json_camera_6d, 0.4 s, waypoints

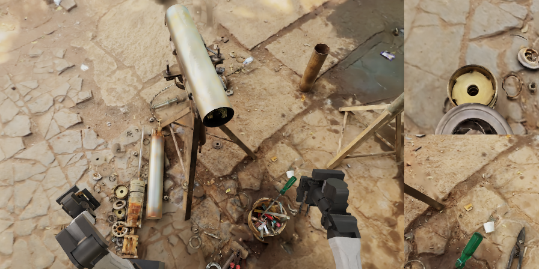R 391 211 989, 2 -35 94, 100 6 0, 73. L -524 337 1222, -46 -6 89, 71 -62 32, 64. Camera 1387, 1 -46 -89
{"right": {"position": [0.391, 0.211, 0.989], "rotation": [0.059, -0.936, -0.346, 0.998, 0.063, 0.000], "gripper": 0.073}, "left": {"position": [-0.524, 0.337, 1.222], "rotation": [-0.531, -0.781, -0.327, 0.713, -0.621, 0.325], "gripper": 0.064}}

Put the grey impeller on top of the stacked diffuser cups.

{"right": {"position": [0.391, 0.211, 0.990], "rotation": [0.059, -0.937, -0.344, 0.998, 0.062, 0.000], "gripper": 0.073}, "left": {"position": [-0.560, 0.316, 1.257], "rotation": [-0.532, -0.784, -0.321, 0.714, -0.619, 0.328], "gripper": 0.055}}
